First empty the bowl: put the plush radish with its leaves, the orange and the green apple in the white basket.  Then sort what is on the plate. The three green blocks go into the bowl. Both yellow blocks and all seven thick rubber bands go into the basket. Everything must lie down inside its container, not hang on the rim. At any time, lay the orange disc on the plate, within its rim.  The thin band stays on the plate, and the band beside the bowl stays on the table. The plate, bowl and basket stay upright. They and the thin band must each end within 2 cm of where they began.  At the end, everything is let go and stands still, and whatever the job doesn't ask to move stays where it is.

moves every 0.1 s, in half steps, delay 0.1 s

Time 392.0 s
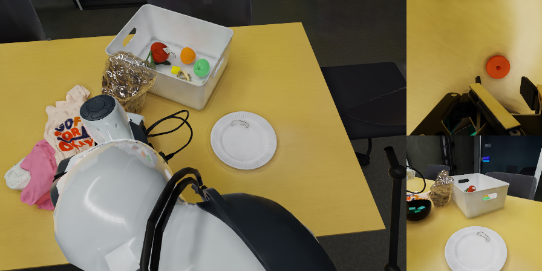C562 R447696322500600501415500448052e494557244

R497558490
R497542495
R498532496
R500520497
R500510497
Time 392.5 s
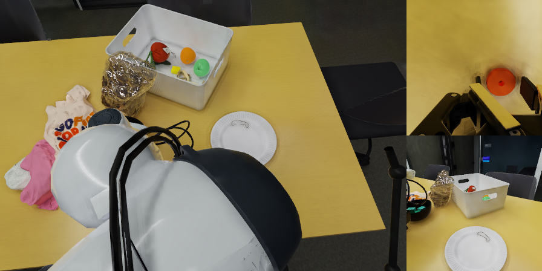C562 R446705321500600500415500448052e490556252

R500504497
hold
hold
R500500500500500500460
R500500500500500500460
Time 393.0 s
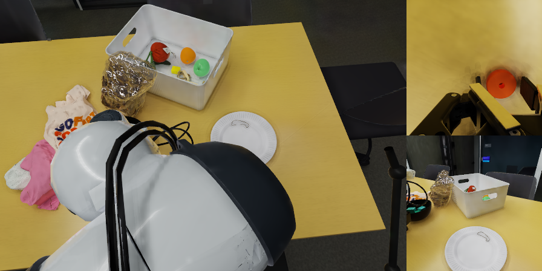C562 R446705321500600500415500448049e489556253

R500500500500500500460
R500500500500500500461
R500484500500500500465
R500468500500500500465
R501442498500500500465
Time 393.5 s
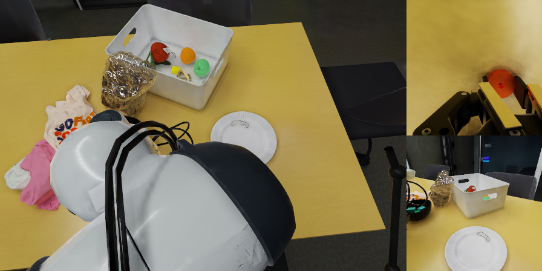C562 R446705321500600500415500448035e490556251

R501418498
R502402497
R504398495
R505422494
R505448491
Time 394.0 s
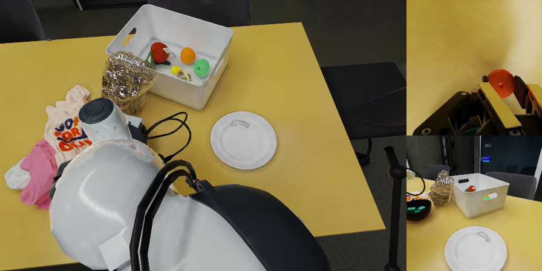C562 R446694322501600501415501448035e494557243

R505472491
R503486490
R503492490
R503494490
R502492491
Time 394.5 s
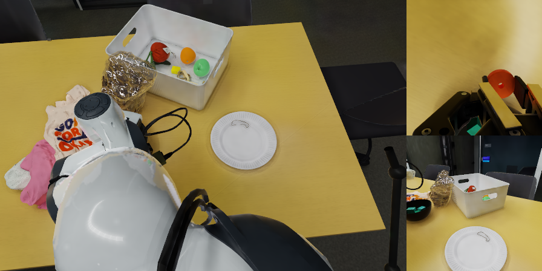C562 R447690321501600501414501448035e497557237

R498492493
R497492495
R495496496
R497498498
hold
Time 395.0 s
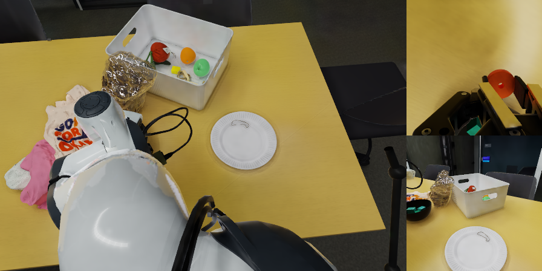C562 R447689321501600500415501448035e498558236

hold
hold
hold
hold
hold
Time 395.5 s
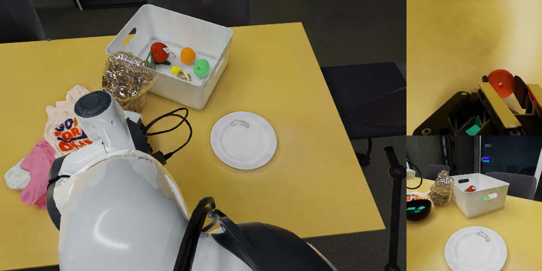C562 R446689320500600500415500448035e498558236

hold
hold
R528500510
R555496518
R605492535
R648486548
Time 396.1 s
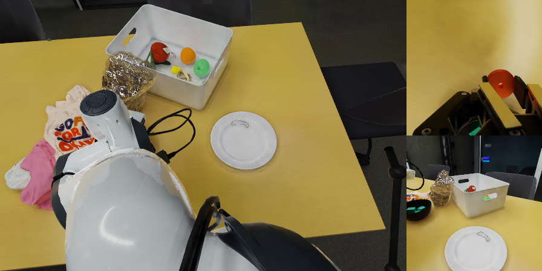C562 R449689321499600499415498448035e498558236

R681482559
R695478560504500495490
R697480557504498495490
R696482556502498494490
R695486557502498494490
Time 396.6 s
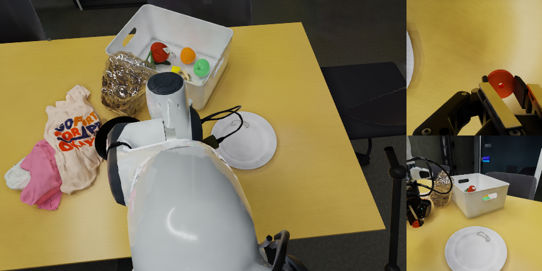C562 R483687332497600499414497448035e501558234

R695488563501498493490
R696500568499498492490
R699514571497498490490
R690546569496498489490
R683572568496498489490
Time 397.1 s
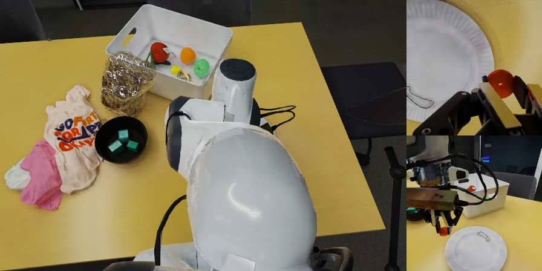C562 R516685341495600502414497449035e502558241

R642590556496498489490
R602598545495498491490
R562592534496498492490
R540582529498498493490
R526556525498500493490
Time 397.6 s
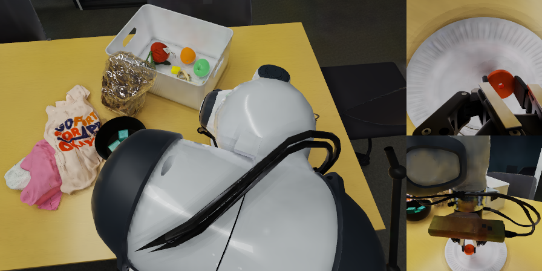C562 R533700345497600500415497448035e502557261

R520532523499500494490
R515514522502500494490
R511504521
R511502519
R509504517
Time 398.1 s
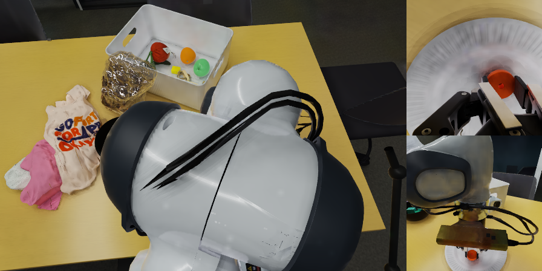C562 R534703347498600499414498448035e502558269

R507504513501500496514
R505506509500500497511
R503504505498500499511
R503504502498500499505
hold
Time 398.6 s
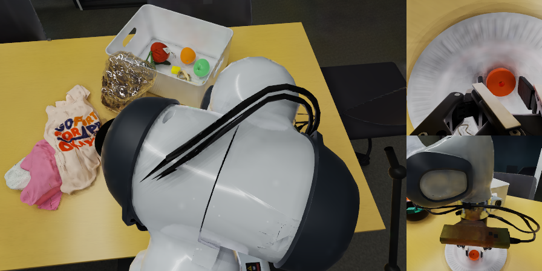C562 R535704348500600500415500448047e502559270

hold
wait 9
R498472499
R498446499
R493408505
R491378508
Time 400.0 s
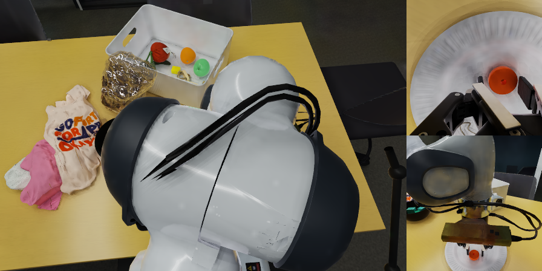C562 R535702349500600499415500448047e502558268

R482352519
R478340528
R480360525
R485386519
R495432506
